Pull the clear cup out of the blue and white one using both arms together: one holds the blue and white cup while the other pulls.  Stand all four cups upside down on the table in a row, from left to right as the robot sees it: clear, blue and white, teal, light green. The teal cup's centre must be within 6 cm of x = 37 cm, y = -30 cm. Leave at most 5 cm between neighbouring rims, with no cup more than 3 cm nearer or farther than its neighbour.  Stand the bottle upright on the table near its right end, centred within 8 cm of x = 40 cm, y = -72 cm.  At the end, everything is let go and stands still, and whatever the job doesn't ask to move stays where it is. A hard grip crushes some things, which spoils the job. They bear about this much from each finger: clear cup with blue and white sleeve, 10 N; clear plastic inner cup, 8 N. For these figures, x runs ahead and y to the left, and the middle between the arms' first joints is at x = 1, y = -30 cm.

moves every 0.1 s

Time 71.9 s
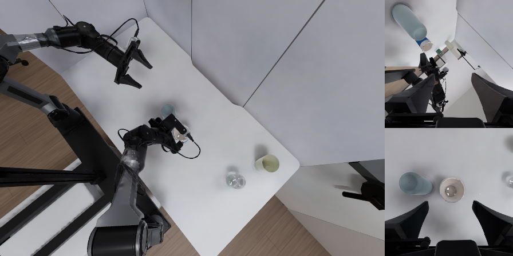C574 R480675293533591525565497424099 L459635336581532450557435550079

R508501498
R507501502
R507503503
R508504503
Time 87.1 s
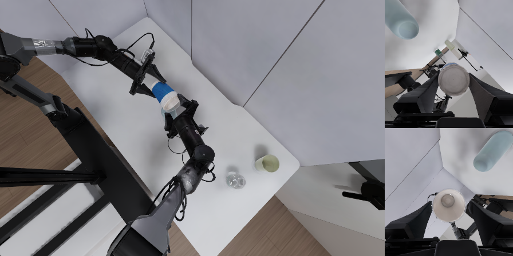C574 R483642313461533586444565449081 L472641327580532450557434549061

R501499502500501501495
R501499502500501501495
R501499502500501501495
R501500502500501501495
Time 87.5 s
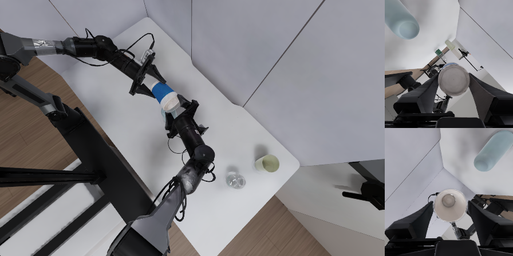C574 R483642313461533586443565450075 L472641327580533449558434549061

R501500502500501501495
R501501501500501500495
R501501501500501500495
R501501501500501500495
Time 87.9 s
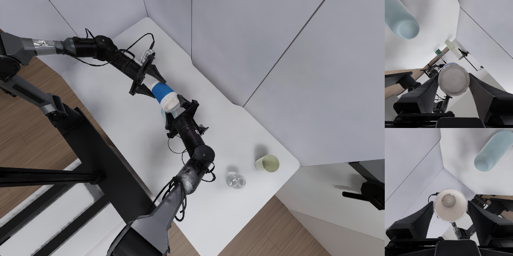C574 R483642313461533586443565450074 L472641327580533449558434549061

R501501501500501500509
hold
hold
hold
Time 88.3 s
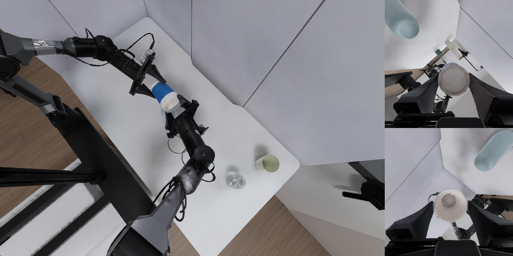C574 R483642313461532586443565450074 L472641327580533449558434549061

hold
hold
R507501494
R513501486
R520501478
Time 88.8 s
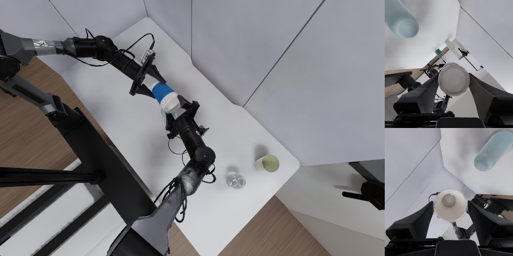C574 R485642311462532587442565451074 L472640327580532450557434549061

R527501471
R522500473 L493501506
R515499476 L487502513
R506498485500496500500 L481502517
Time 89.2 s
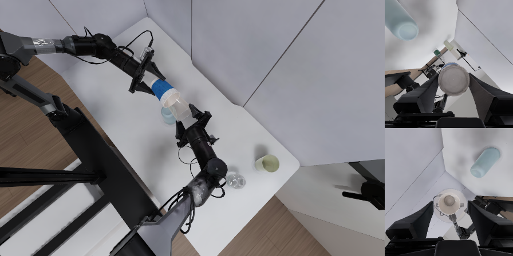C574 R493642304464533587441565452074 L471640331581531451556435551061

R500497491500496500500 L477502518
R497497495500497500500 L477503514505504501500
R497496497 L479504511507505502500
R497496497 L482506508513508503500
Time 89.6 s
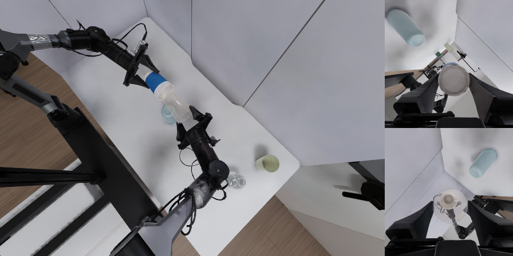C574 R494642303463533587442565451074 L465641338580534451557434549061

R497496497 L485506505517510504500
R498497497 L488506503522512504500
R498497497 L490507502524512505500
R498497497 L491508501525512505500
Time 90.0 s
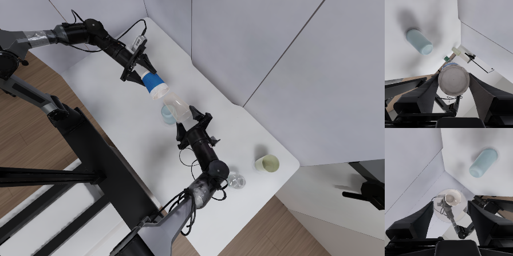C574 R494642303463533587442565451074 L461643339573548452565429528061

R498497497 L493509500525513505500
R498497497 L494510500525512505500
R497497497 L495511501526512505500
R498497498 L496511502527512505500
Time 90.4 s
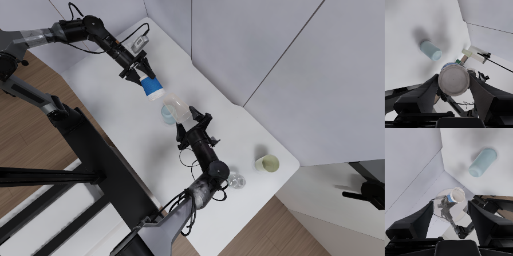C574 R493642302462533587442565450074 L459646339564563455571430502061

R498497499 L496511503527512505500
R499498500 L497512505527512505500
R499498500 L498512505526511505500
R499498500 L499513506526511504500
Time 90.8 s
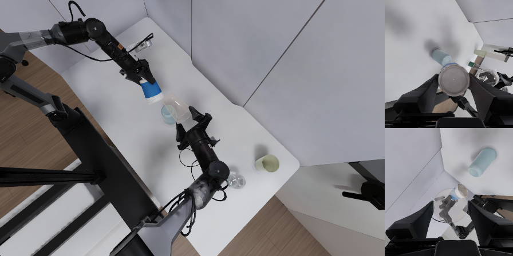C574 R493642302462533587442565450074 L458651339554577466573437474061

R499498500 L499513506526511504500
R499498500 L500514507526511504500
R500498500 L500514507527511504500
L502516507527511504500
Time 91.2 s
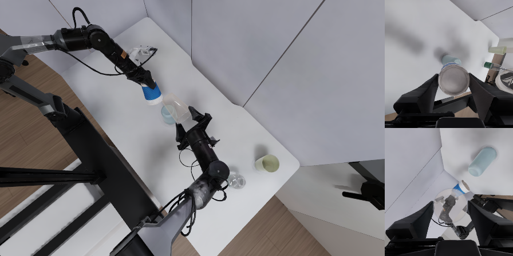C574 R493642302462533586442564450074 L457656340546587481571451450061

L502518507526511504500
L501522507526511504500
L501526506525511505500
L502531506525511505500
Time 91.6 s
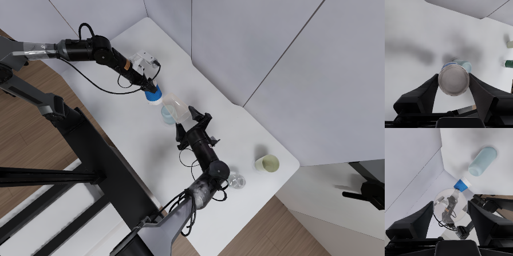C574 R493642302462533586442565450074 L458662341541591499566469431061

L503534506525511505500
L504540505525511505500
L505543505524511505500
L505543503519509504500
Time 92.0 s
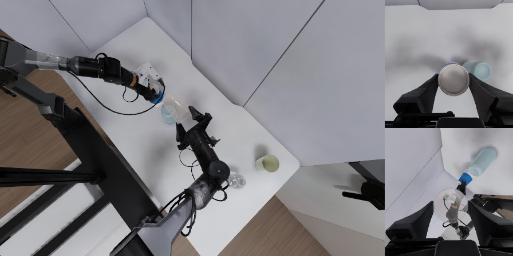C574 R493642302462533586442565450074 L458675342537591517559492419061

L505543502514507502500
L504537501508505501500
L504532500505503500500
L503527499503503499500
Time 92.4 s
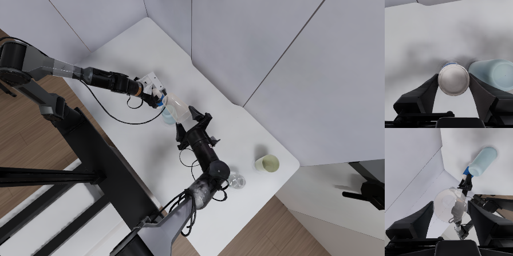C574 R493642302462533586442565450074 L458686343536590524557500418061

L503524498502503499500
L502516497501503499500
L502510497501503500500
L501505498501503500518
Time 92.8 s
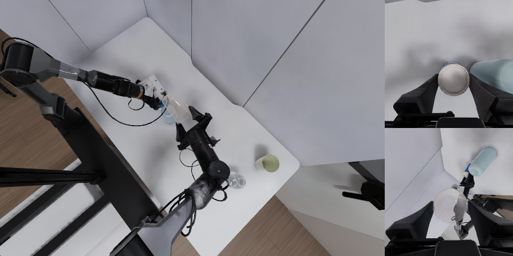C574 R493642302462533586442565450074 L459690343537590524556499417065

L500505498501503501518
L500505498501503501510
L500505498501503501500
L500505498501503501500
